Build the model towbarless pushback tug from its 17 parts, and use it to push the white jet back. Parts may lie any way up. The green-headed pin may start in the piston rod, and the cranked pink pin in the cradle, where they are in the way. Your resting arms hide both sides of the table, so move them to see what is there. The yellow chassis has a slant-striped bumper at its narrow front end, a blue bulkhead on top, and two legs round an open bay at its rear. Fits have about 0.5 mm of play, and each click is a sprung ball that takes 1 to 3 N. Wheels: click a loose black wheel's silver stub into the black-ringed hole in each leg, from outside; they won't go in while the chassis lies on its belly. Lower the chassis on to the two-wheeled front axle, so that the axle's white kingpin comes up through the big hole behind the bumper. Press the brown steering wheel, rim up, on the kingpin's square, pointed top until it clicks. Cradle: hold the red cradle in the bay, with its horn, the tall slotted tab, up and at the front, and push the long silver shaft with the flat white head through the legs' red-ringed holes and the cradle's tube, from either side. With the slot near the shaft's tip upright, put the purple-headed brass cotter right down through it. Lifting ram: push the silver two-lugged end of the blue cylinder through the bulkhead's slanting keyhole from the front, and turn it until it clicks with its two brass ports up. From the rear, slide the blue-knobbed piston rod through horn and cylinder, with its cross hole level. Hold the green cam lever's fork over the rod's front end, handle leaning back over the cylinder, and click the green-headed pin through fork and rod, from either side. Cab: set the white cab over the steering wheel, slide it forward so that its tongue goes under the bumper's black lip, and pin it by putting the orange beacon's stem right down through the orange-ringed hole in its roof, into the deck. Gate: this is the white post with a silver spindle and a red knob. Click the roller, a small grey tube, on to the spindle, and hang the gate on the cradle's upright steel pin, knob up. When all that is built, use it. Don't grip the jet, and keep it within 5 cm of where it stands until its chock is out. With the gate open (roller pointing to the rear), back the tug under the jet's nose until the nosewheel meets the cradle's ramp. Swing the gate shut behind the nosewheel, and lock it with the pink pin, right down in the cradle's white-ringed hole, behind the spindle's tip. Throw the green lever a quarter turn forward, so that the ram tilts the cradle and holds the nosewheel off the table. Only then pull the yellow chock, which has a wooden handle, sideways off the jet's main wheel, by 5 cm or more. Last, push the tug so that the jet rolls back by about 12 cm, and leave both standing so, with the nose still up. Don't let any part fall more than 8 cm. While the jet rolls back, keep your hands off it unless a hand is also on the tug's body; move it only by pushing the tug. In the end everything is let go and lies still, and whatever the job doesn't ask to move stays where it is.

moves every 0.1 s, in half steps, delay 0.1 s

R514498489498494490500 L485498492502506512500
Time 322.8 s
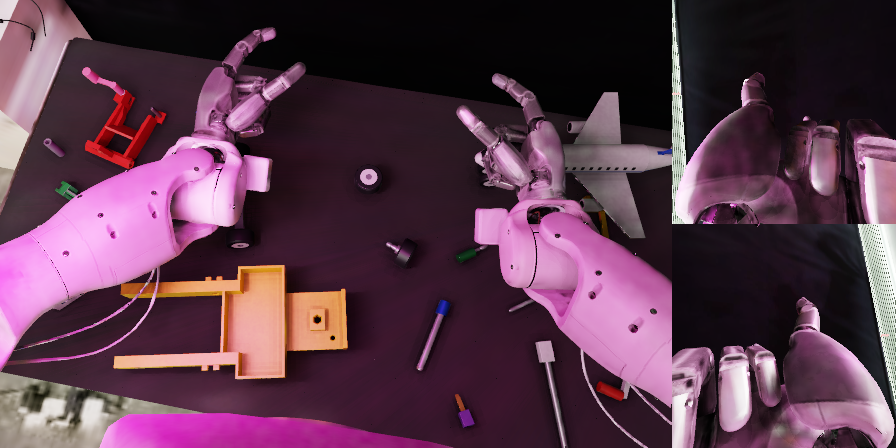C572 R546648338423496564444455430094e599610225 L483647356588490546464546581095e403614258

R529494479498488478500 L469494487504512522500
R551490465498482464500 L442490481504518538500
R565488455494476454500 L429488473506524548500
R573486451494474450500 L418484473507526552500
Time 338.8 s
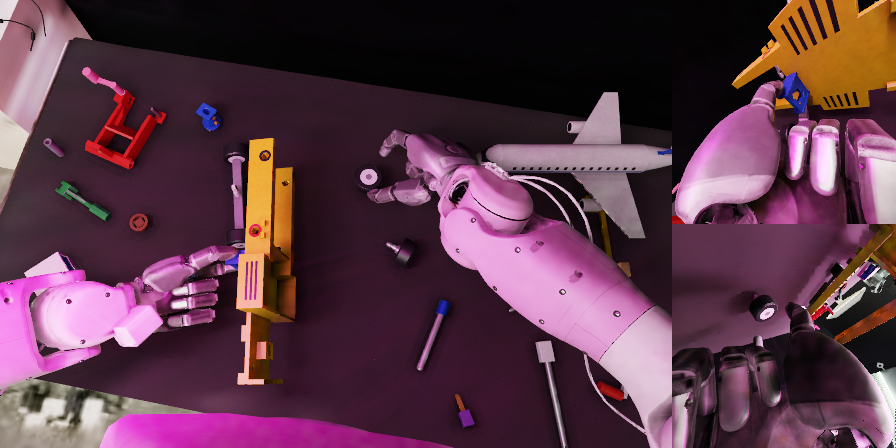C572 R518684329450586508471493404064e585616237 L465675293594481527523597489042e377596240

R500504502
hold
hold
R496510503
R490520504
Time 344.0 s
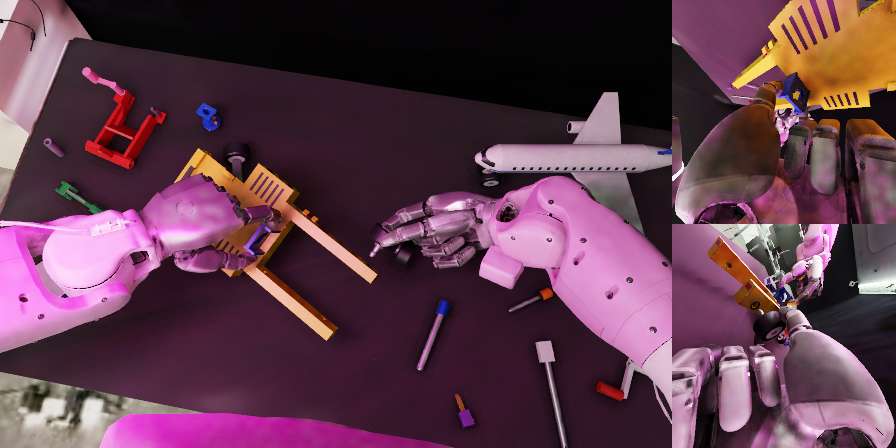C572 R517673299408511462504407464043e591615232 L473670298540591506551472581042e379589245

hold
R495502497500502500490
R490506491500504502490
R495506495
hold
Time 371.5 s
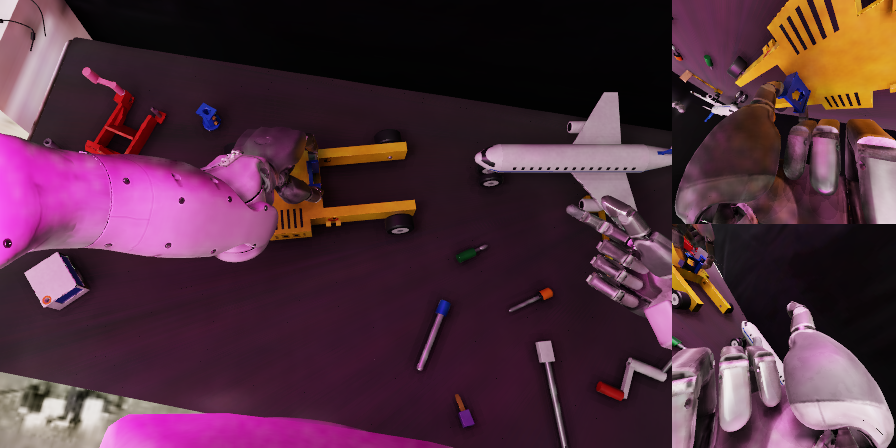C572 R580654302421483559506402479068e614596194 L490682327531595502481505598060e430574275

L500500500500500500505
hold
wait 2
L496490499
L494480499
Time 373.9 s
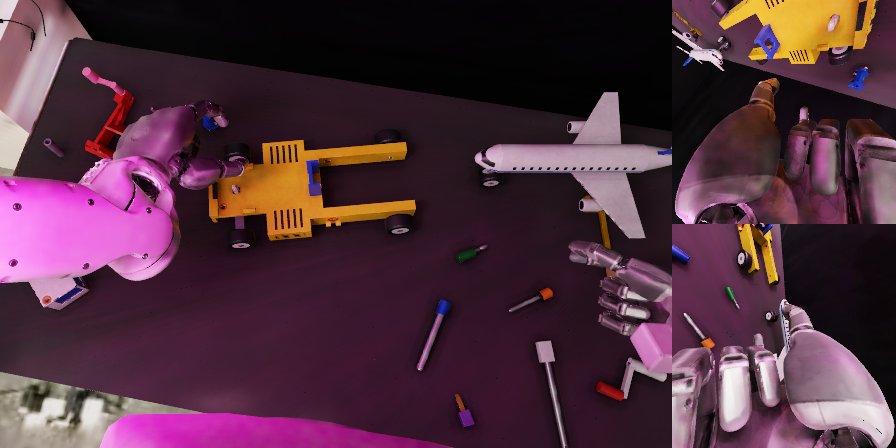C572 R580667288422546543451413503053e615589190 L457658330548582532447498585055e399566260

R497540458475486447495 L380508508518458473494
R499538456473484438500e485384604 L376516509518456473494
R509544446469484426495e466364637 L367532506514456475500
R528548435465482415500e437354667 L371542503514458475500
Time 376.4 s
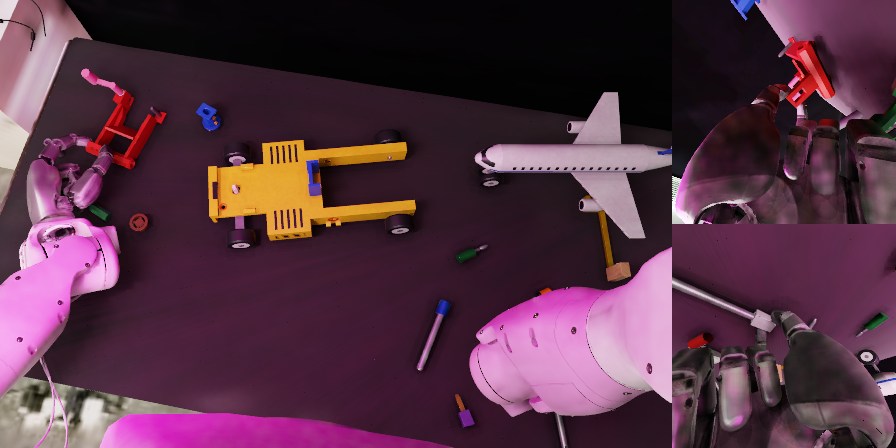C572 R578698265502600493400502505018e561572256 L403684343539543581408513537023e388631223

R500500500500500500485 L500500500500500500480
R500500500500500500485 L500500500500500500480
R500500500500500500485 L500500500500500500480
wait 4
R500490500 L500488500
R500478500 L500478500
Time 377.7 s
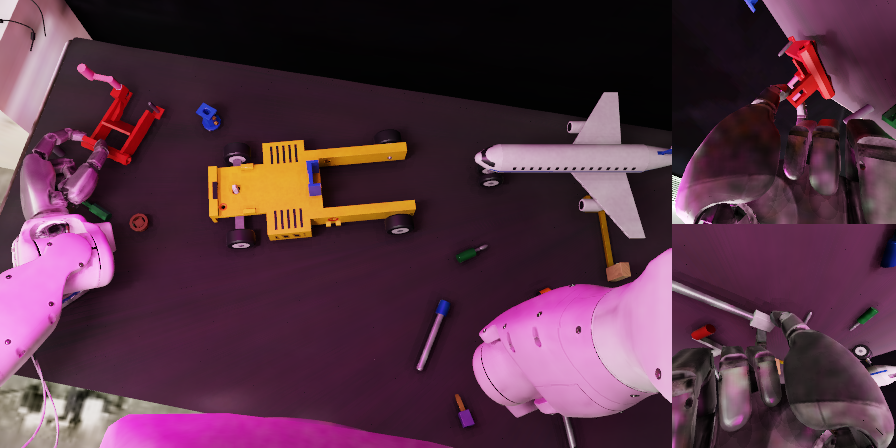C572 R578693264502600493400502506017e559567256 L403678343539543581408512538023e386628222

hold
hold
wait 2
R492478501501492504490 L512480498500504500490
R484454501503482506490 L522460496500508498490
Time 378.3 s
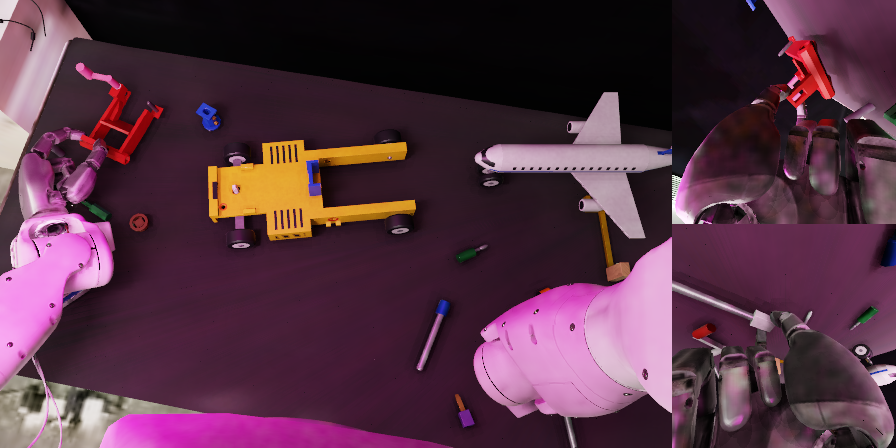C572 R578692264501600493400501503017e557563255 L404677343540543581409513539023e385628221

R472438503506464509490 L545440492500516498490
R462428504506452513490 L569430488498522498490
R456436505507446515490 L583436488498528498490e481476493
R454448506507444515490 L589444487500530498490e489486496
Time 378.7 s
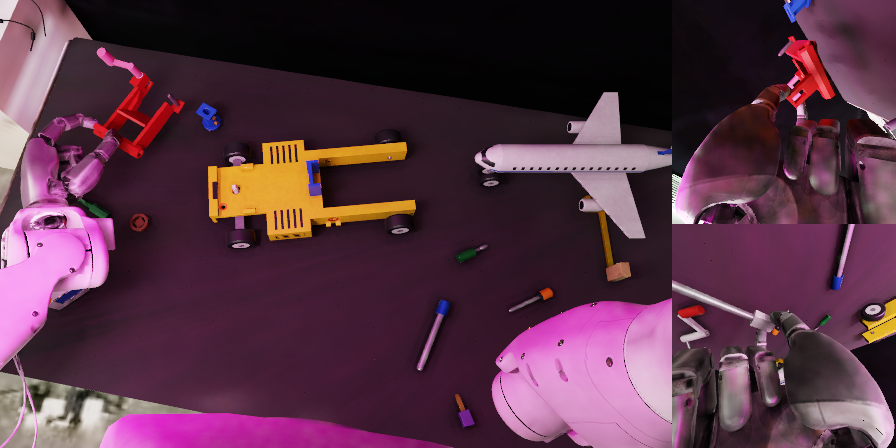C572 R570678265493600497405493470017e556550250 L418664341553543573416515553023e380622221

R452458504505442515490 L595454484498532498490
R452464504507442515490e508464474 L597456486498534498490
R452472504506444513490e515474479 L599462485498532500490
R452476504506444513490 L601468485500534502490
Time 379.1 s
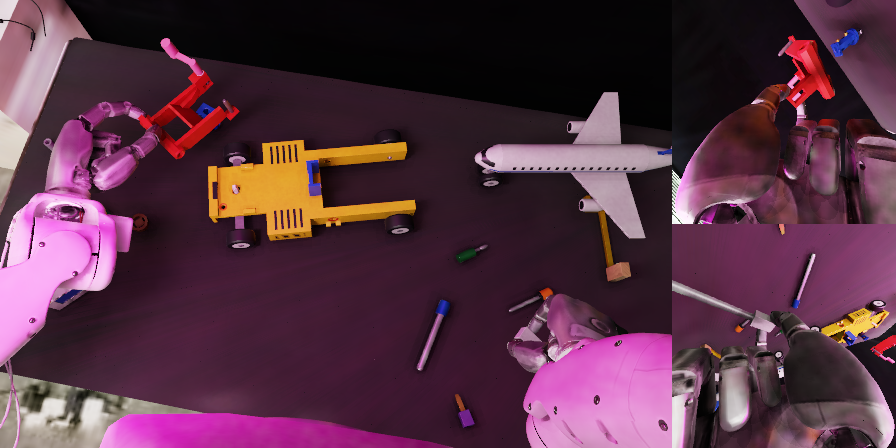C572 R559670266484599496428485432017e554542245 L440655337570544557432517571023e380620222

R452480504506442511490 L603474487500534502490
R452482502508442511490 L605478486499534504490
R452486502508442511490e513496494 L609486484499534504490e521504539
R452490504508442509490e519498495 L607492484499534506490e526506544
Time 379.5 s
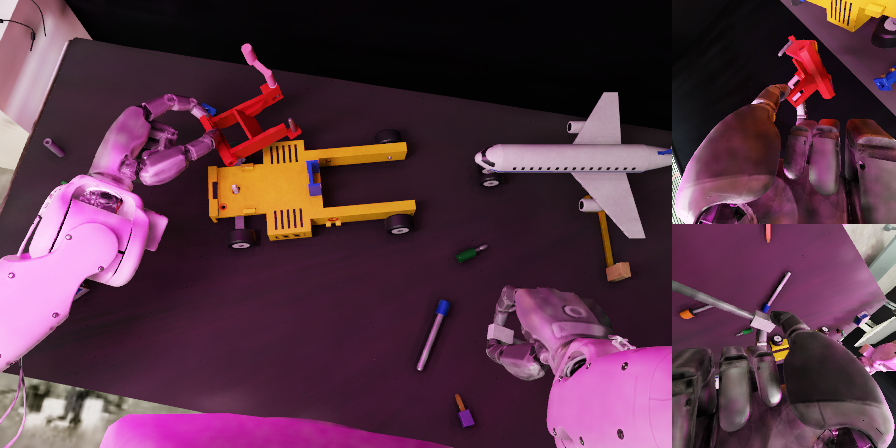C572 R548667267478597492467484407017e553540244 L463651333581547536452516586023e383622229

R452492506509444507490 L607500486499534508490
R450494504509442507490 L608508488499534508490
R450500502509442505490e497510509 L601518487499530508490
R450504502511442502490e504512510 L593524486501528508490
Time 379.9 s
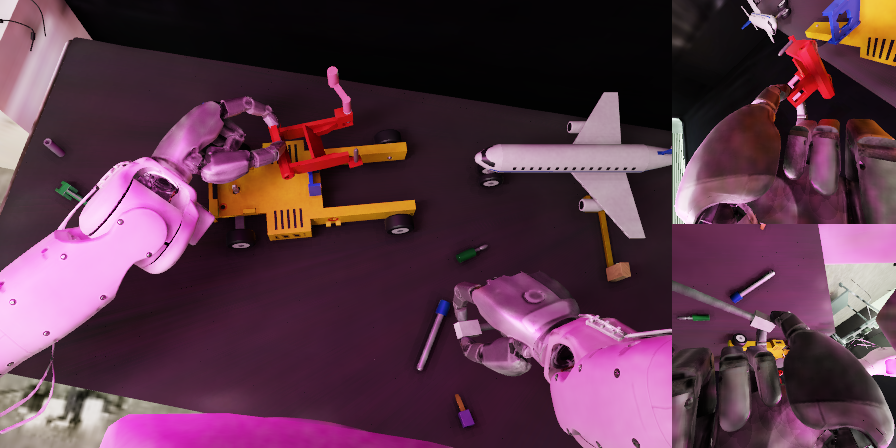C572 R537666267478597488511490401017e552542245 L485654330583553516473514595023e391625237

R448506505511442502490 L573534490501522506490
R448508503511442502490 L556540493501516506490
R447512501512442500490 L534544494499510504490e525506518
R445516501514442500490e474522516 L518542497e516504511
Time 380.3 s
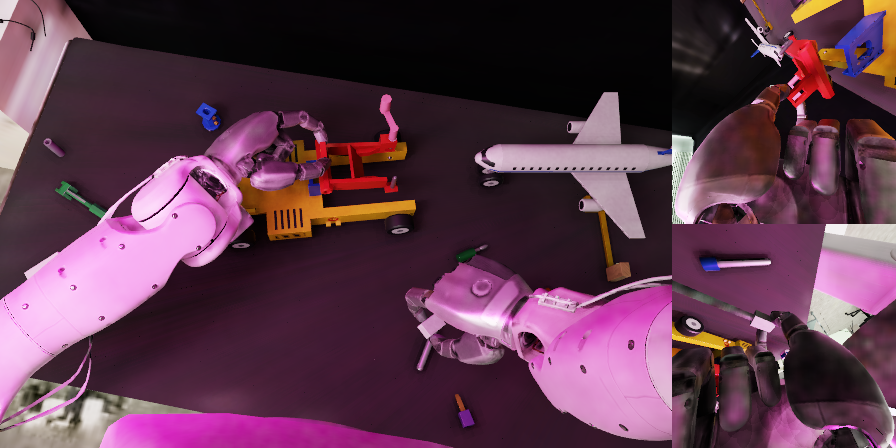C572 R526667268482598488552499415017e548545248 L497663328582557505485514598023e399629242

R445522501514442498490e480524515 L506530501
R448526503515444495490 L504518501
R445532501517442495490 L502508500
R445538501519442495490e505534517
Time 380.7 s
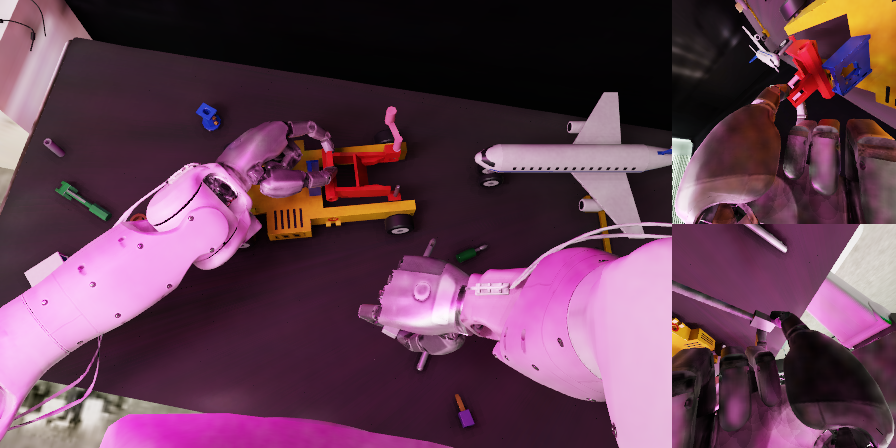C572 R512674268491599494587505451017e542552252 L498667328582557505485514598023e400629243

R450546502519448493490e511540518
R452550502517454493490
R460556501515462493490
R467562499513468496490e510560521
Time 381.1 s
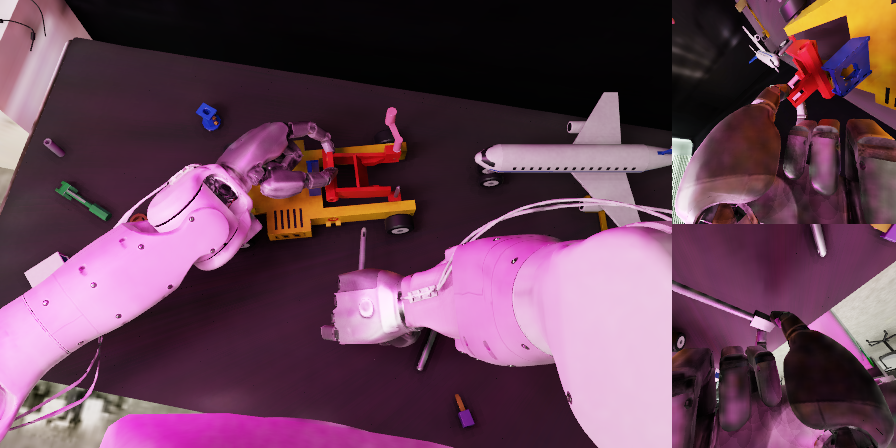C572 R504684268496600504598505480017e542560255 L498667328582557505485514598023e401629243

R477550508510478496490e519554517
R485538517506488497490
R491520518
R496504515e535518502
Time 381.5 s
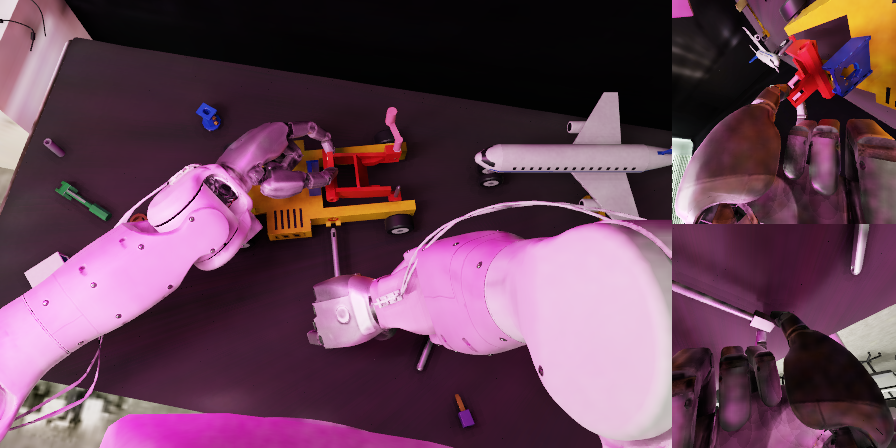C572 R501692271498600509600503491017e544569258 L498667328582557505485514598023e401629243

R498500511e539512502
hold
hold
hold
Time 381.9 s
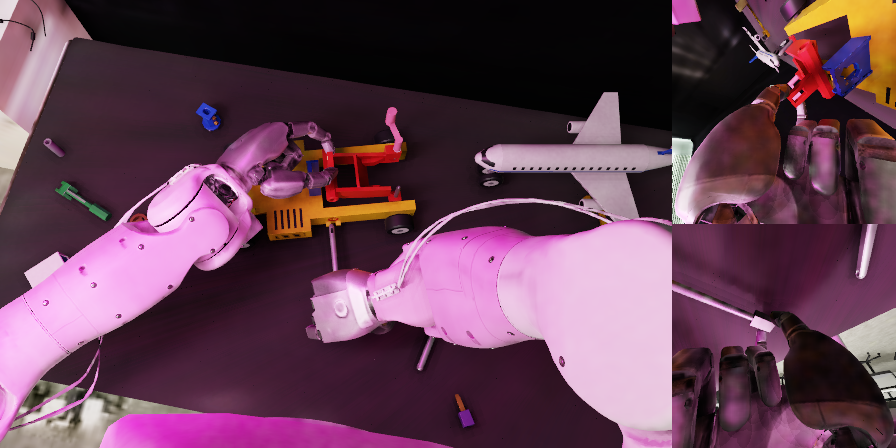C572 R500692272498600508600503491017e547570258 L498667328582557505485514598023e401630243

hold
L501504504502500500490
L503508508504500497490
L503506506
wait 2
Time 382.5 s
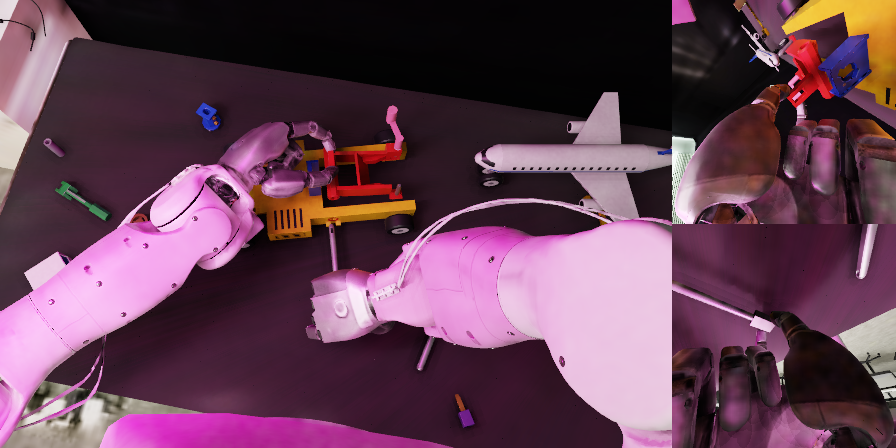C572 R500692272497600509600503491017e547570258 L498668329583556506485512598023e402630243

hold
L500502500
L500506500
L500506500
L500506500
L500508500
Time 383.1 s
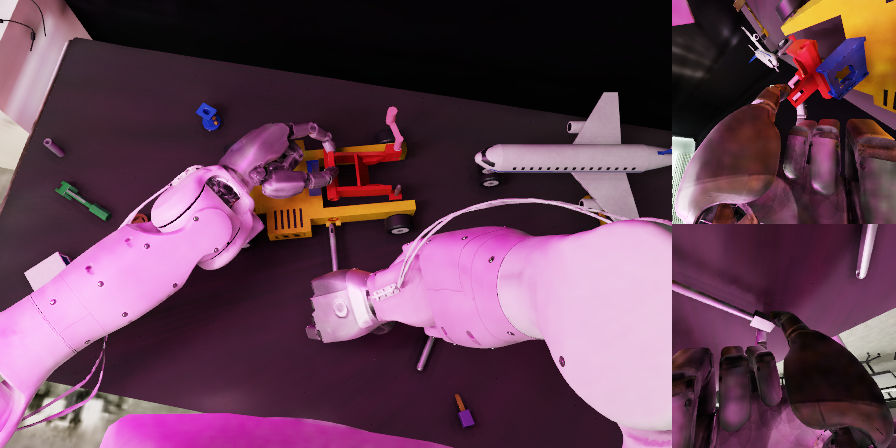C572 R500692272497600509600503491017e547570258 L498669329583556506485512598023e402630243

L500508500
L500506500
L500506500
L500508500
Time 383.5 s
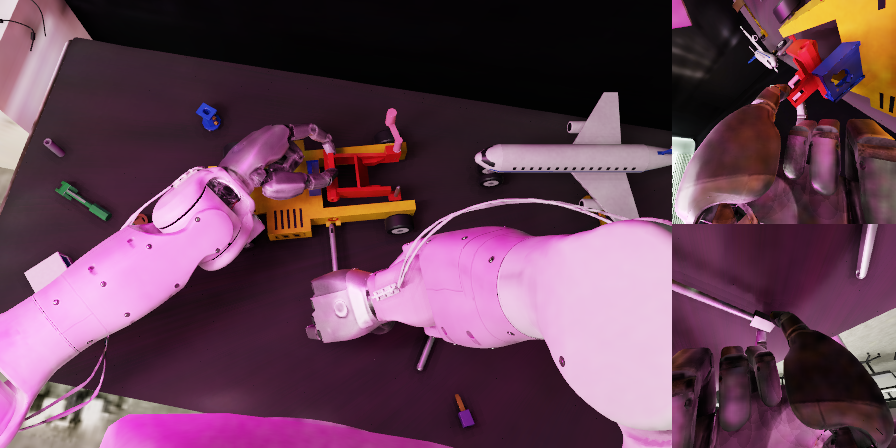C572 R500692272497600509600503491017e547570258 L498671329583556506485512598023e402631243

L500508500
L500506500
L500506500
L500508500
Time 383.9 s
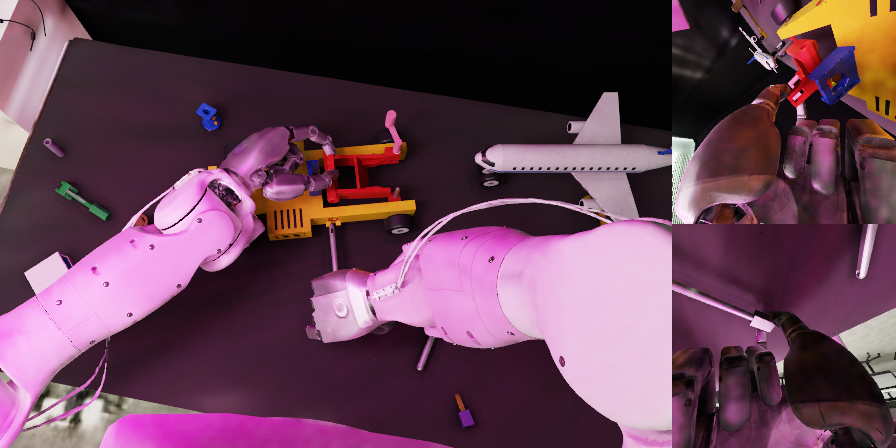C572 R500692272497600509600503491017e547570258 L498672329583556506485512598023e403631243

L502508500
L502506500
L500506498
L500508500
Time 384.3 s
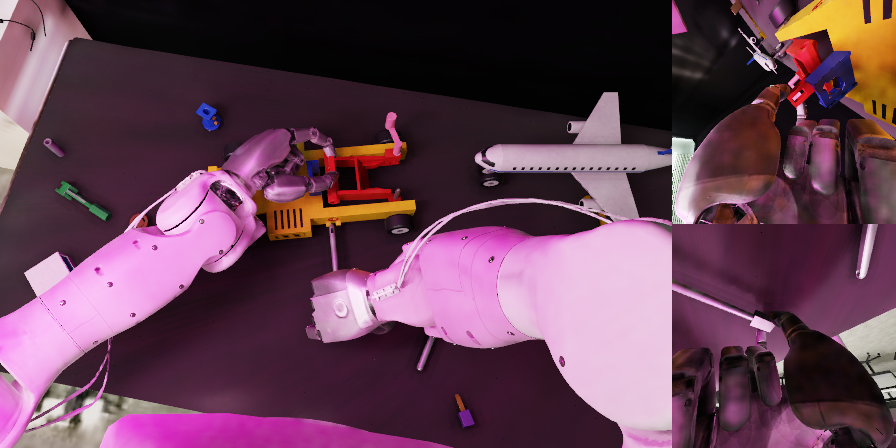C572 R500692272497600509600503491017e547570258 L498674329583555506485512598023e404632243

L500508500
L500506500
L500506500
L500506500
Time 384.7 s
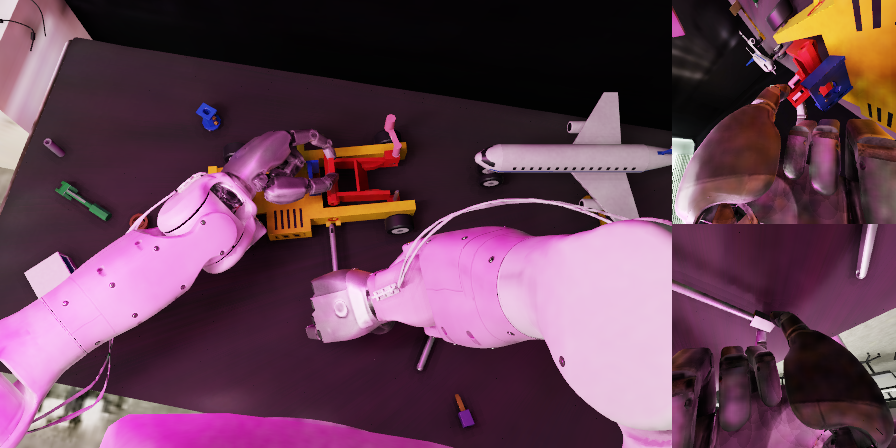C572 R500692272497600509600503491017e547570258 L498675329583556506485512598023e404632243

L500506500
L500506500
L500508500
L498510500
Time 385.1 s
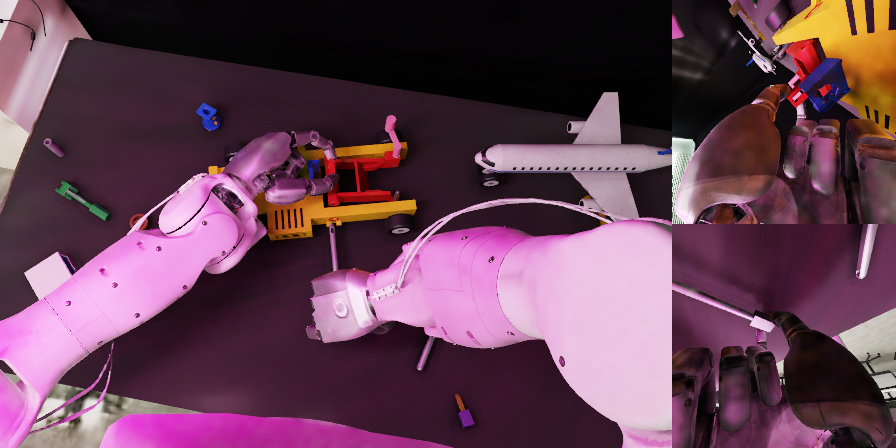C572 R500692272497600509600503491017e547570258 L499676329583555506486512598023e404632243

L500500500
L500500500500500500490
hold
hold
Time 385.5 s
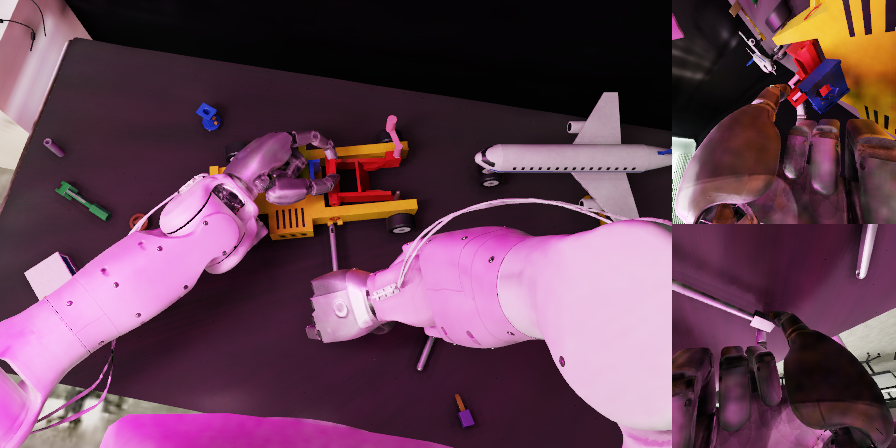C572 R500692272497600509600503491017e547570258 L499676329583555506486511598023e405632243

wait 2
L500504500
L500506500
L498508500
L500500500
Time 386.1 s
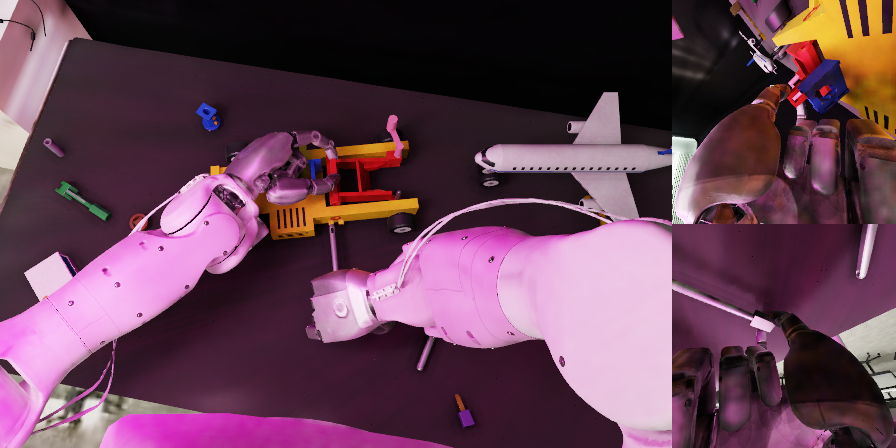C572 R500692272497600509600503491017e547570258 L498677329583555506485512598023e405633243

L500500500
hold
hold
hold
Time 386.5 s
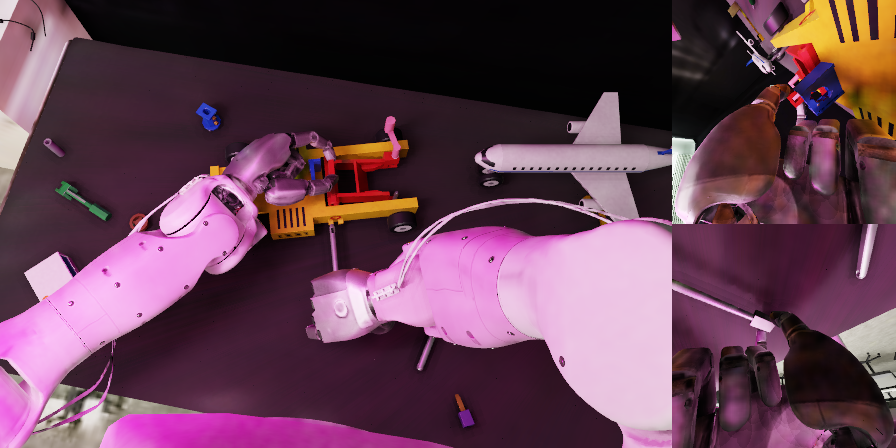C572 R500692272497600509600503491017e547570258 L498677329583555506485512598023e405633243

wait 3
L500502500
L502506500
L502506500
L502506500
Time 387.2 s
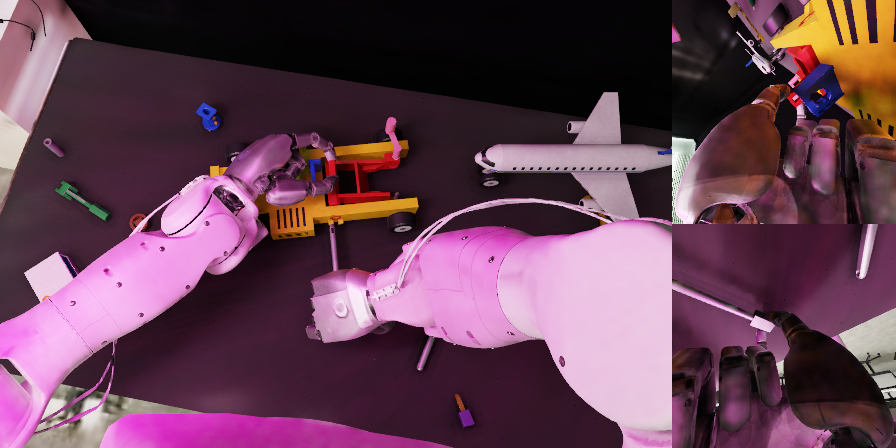C572 R500692272497600509600503491017e547570258 L499678329583555506486512598023e406633243

L500506502
L500506502
L502506500
L502506500
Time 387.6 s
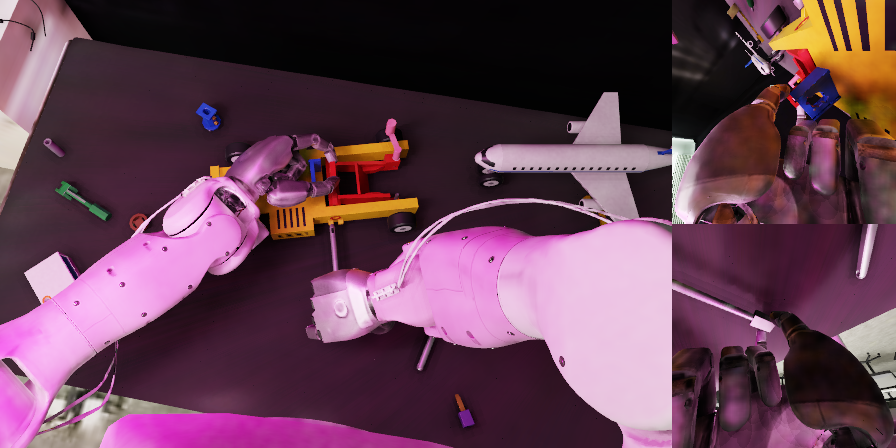C572 R500692272497600509600503491017e547570258 L499679329583555506486512598023e406633243

L500508502500498500490
L500508502
L502506500
L502504500
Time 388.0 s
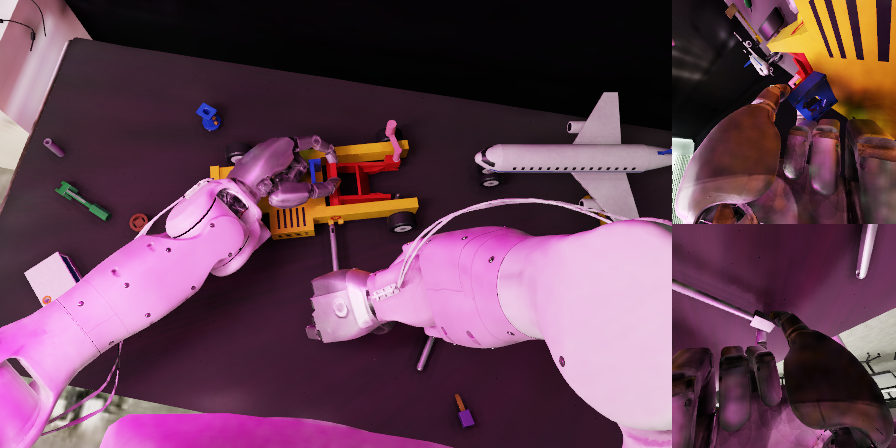C572 R500692272497600509600503491017e547570258 L499680329583555506485512598023e407634243

hold
hold
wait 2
R509500507502498502490 L494502501
R518498513505496503490 L490502500502498498490
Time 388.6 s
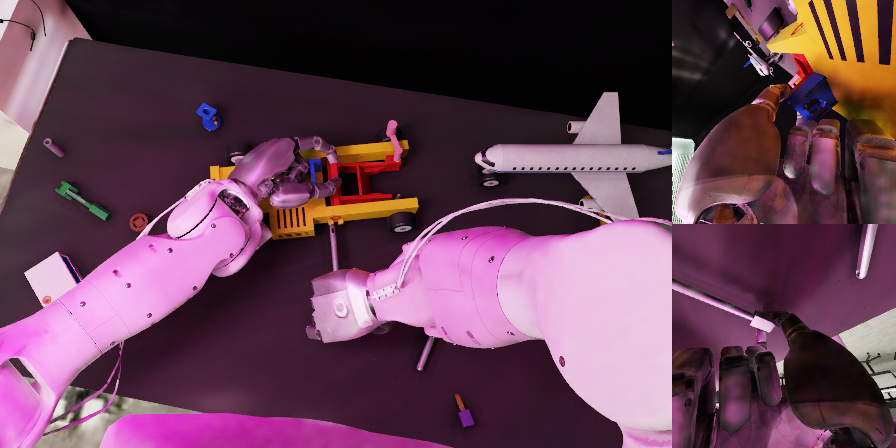C572 R501692272497600509600504492017e549571258 L499680329583555506485512598023e407634243

R512498508e532506499 L492502499
Re526506500
hold
hold
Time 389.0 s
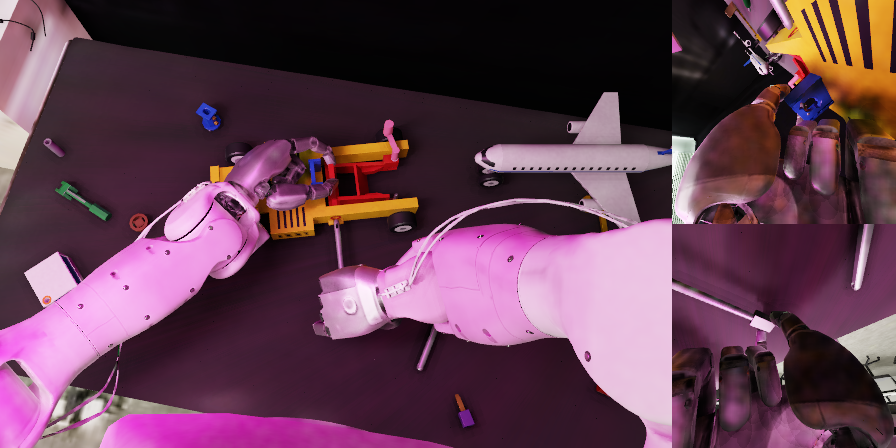C572 R503692273496599511600505493017e552571258 L498681329584554507484511598023e407634242

hold
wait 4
R502502502
R501502504
R501502506e532514499
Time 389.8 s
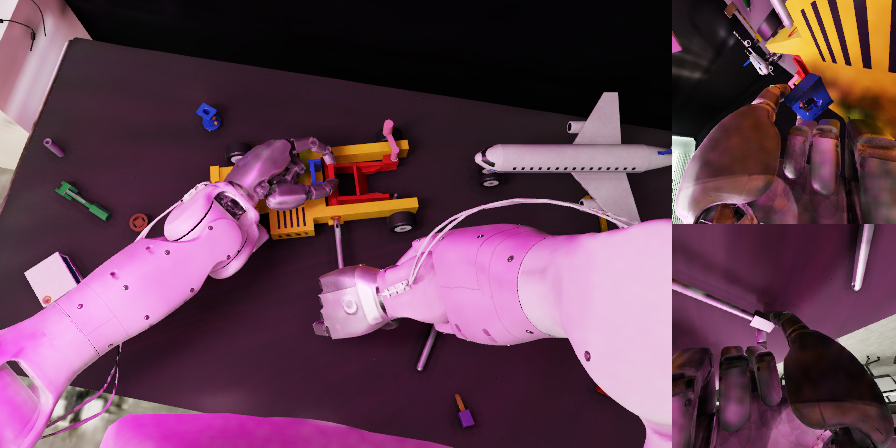C572 R503692274496599511600505493017e553572258 L498681329584554507484511598023e407634242

R499500506e544520497
R501500508
R499500506
R499500506
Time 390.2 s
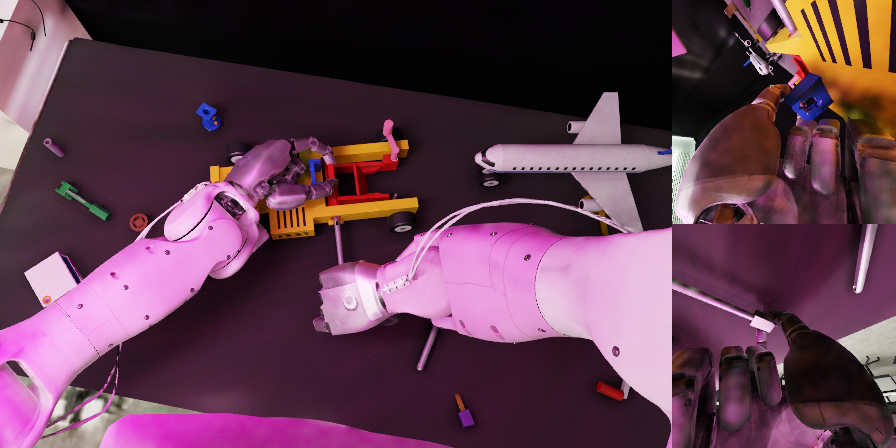C572 R503692275496599511600505493017e558574257 L498681329584554507484511598022e407634242

R499500506e530516495
R499500506e534520494
R501500508
R499500508
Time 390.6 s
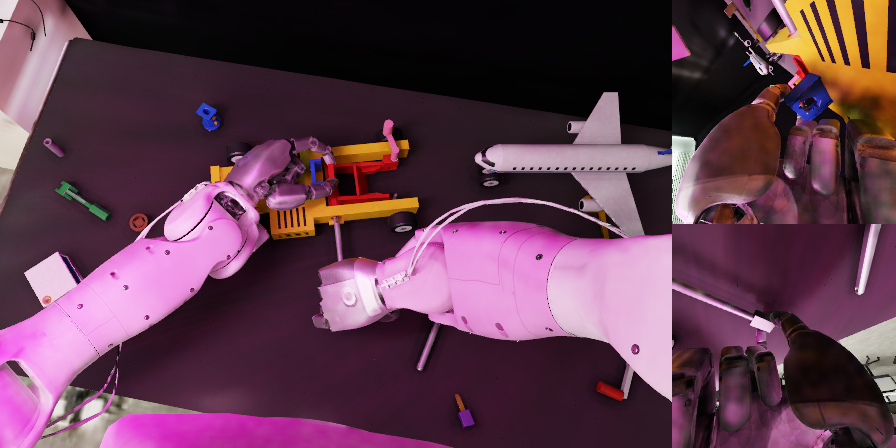C572 R502692277496599510600505493017e562577257 L498681329584554507484511598022e407634242

R499500506
R499500506e516512497
R499500508e520514497
R501500508
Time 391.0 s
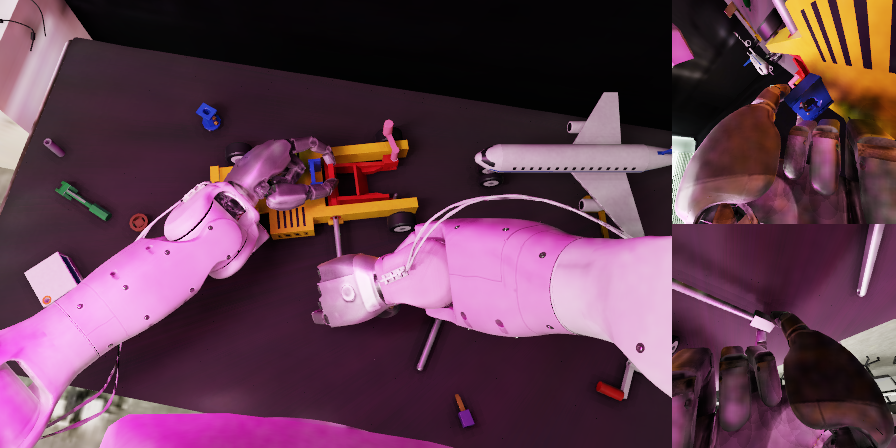C572 R502692278496599510600505493017e563578256 L498681329584554507484511598022e407634242

R501500506
R499500506
R499500506
R499500506
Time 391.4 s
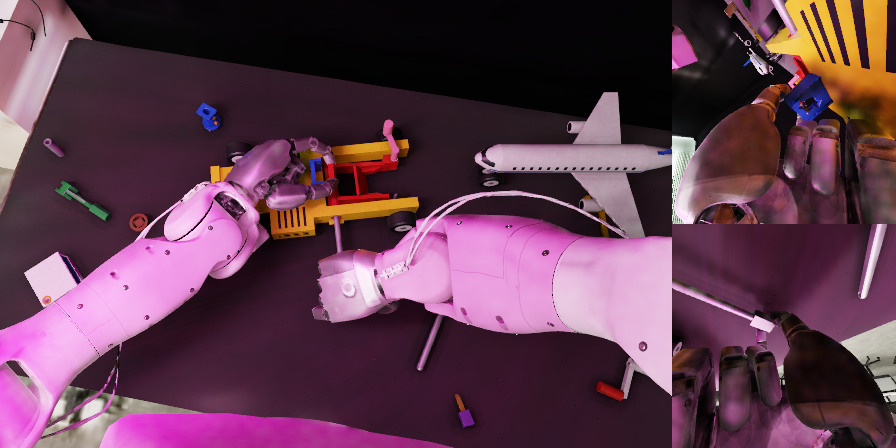C572 R502692279496599510600505493017e564579256 L498681329584554507484511598022e407634242

R499500508e512512498
R499500508e514514498
R501500506
R501500508
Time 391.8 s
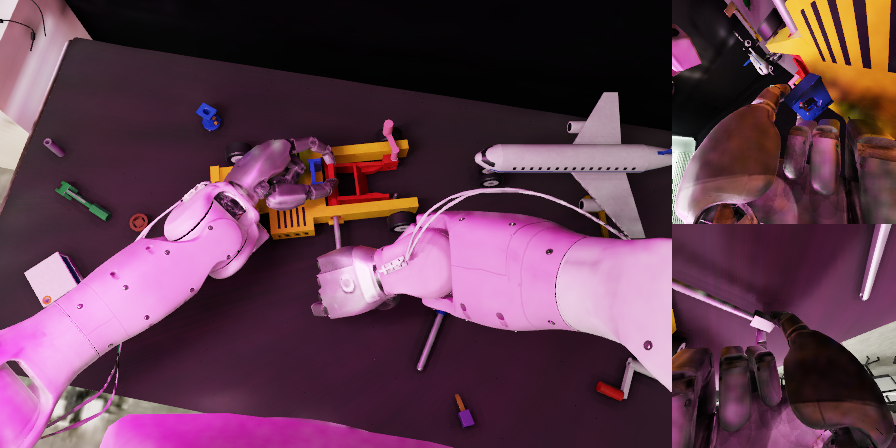C572 R502692280496599510600505493017e565581256 L498681329584554507484511598022e407634242

R499500508
R499500508
R499500508
R499500506
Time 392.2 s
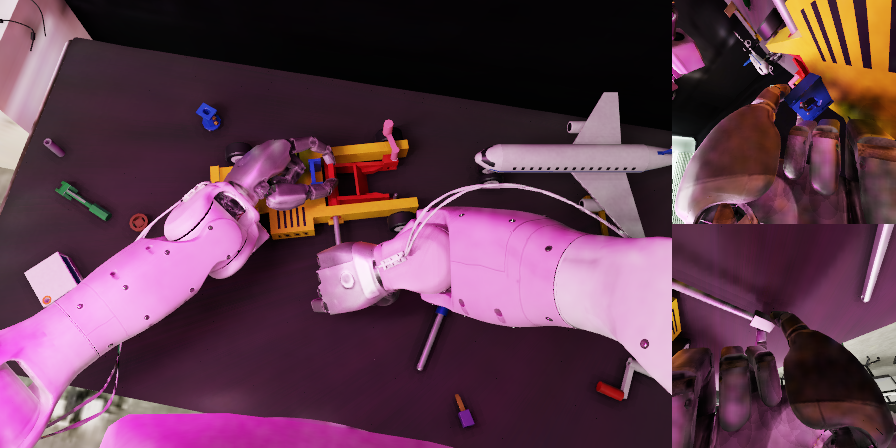C572 R502692282496599510600505493017e565581256 L498681329584554507484511598022e407634242

R499500506
R501500506
R501500506e508510499
R499500508e506510499
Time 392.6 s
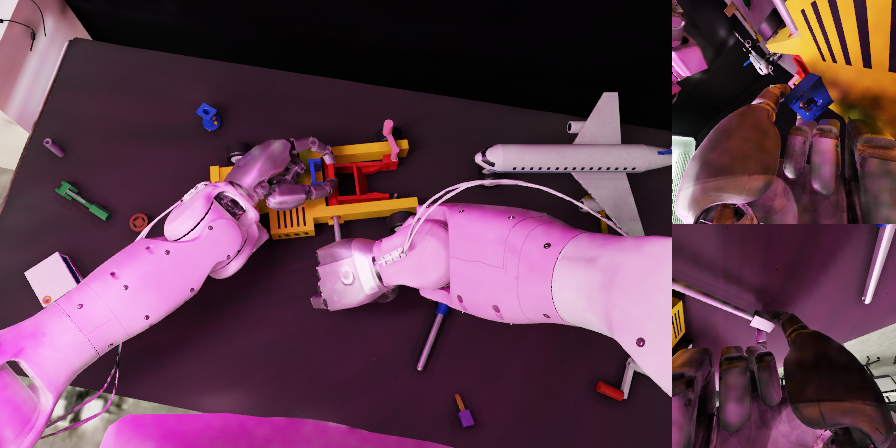C572 R502692283496599510600505493017e565582256 L498681329584554507484511598022e407634242

R499502508
R499500506
R499500506
R499500508
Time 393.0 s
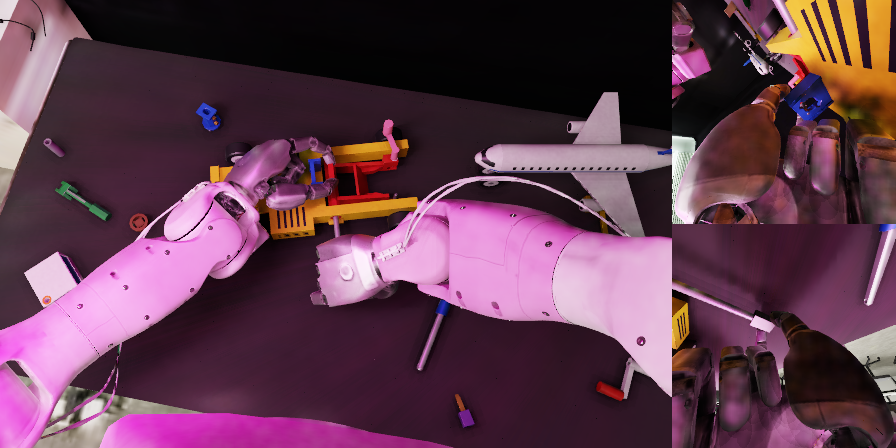C572 R502692285496599510600505493017e565583256 L498681329584554507484511598022e407634242

R499500506
R501500506
R501500506
R499500508
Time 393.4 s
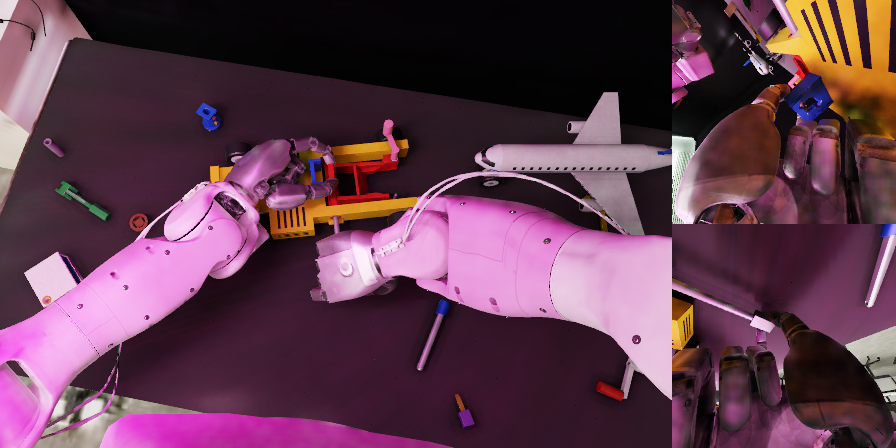C572 R501692286496599510600505493017e565583256 L498681329584554507484511598022e407634242

R499500508
R499500506
R499500506
R499500508
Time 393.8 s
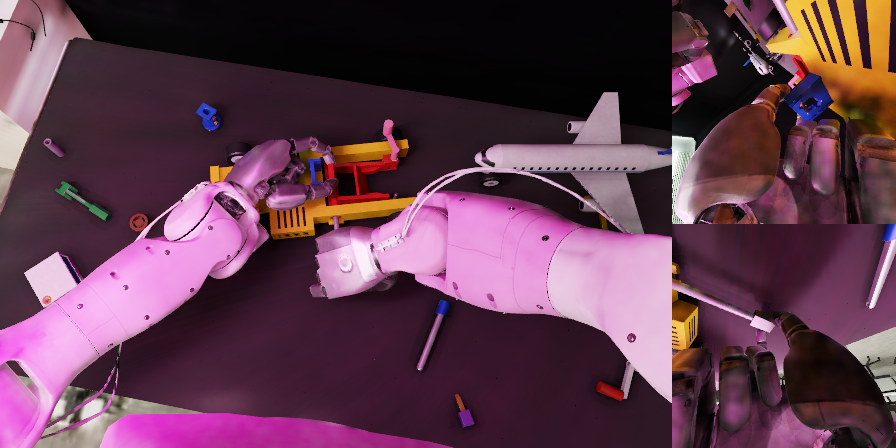C572 R501692287496599510600505493017e564584256 L498681329584554507484511598022e407634242

R499500508
R499500506
R499500506
R499500506
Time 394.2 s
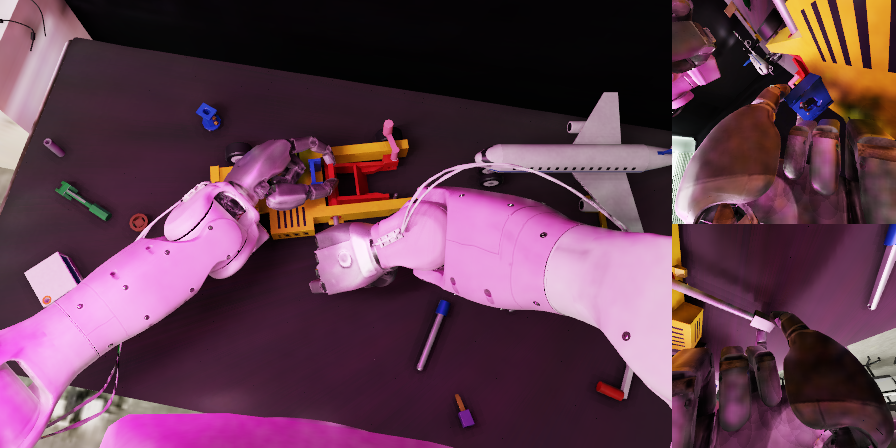C572 R501692289496599510600505493017e564584257 L498681329584554507484511598022e407634242

R499500506
R499500508
R499500508
R499500506
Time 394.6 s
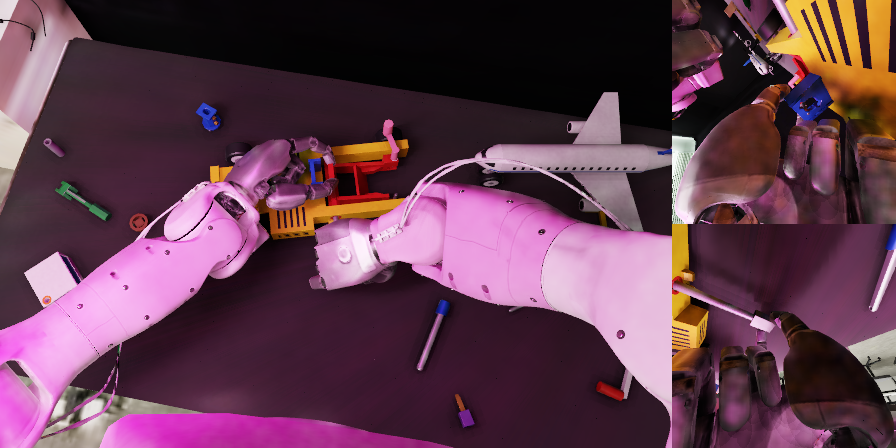C572 R501692290496599510600505493017e563585257 L498681329584554507484511598022e407634242

R501500506
R501500506
R499500506
R499500506
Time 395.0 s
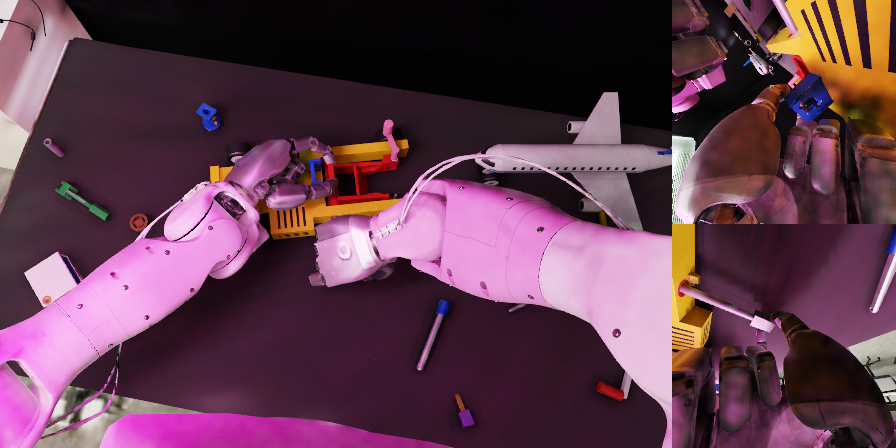C572 R501692291496599510600505493017e563585257 L498681329584554507484511598022e407634242

R499500506
R499500506
R499500508
R499500508
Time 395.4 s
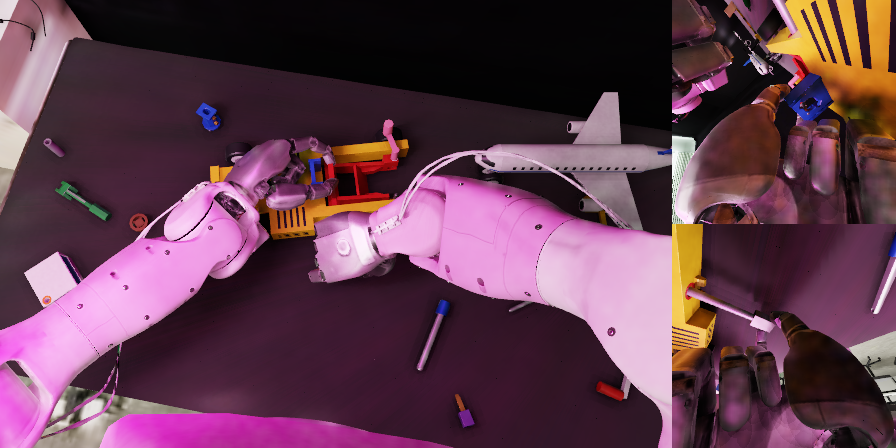C572 R501692293496599510600505493017e562586257 L498681329584554507484511598022e407634242

R499500506
R499500506
R499500506
R499500506
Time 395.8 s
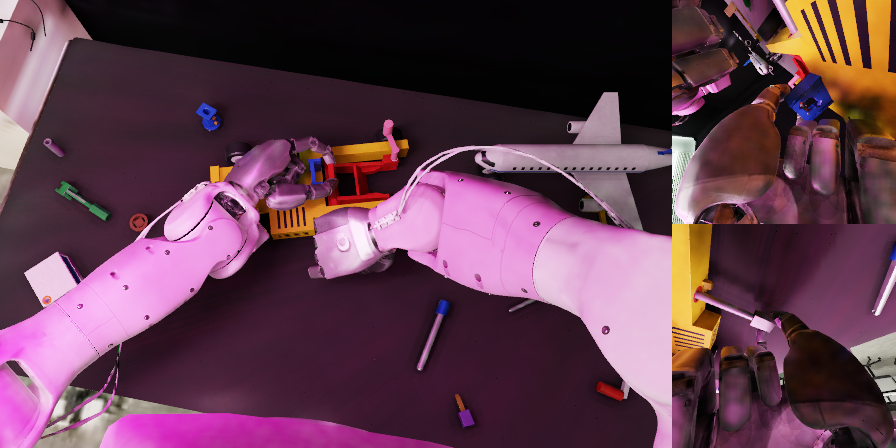C572 R501692294496599510600505493017e561586257 L498681329584554507484511598022e407634242

R499500506
R499500506
R499500506
R499500508
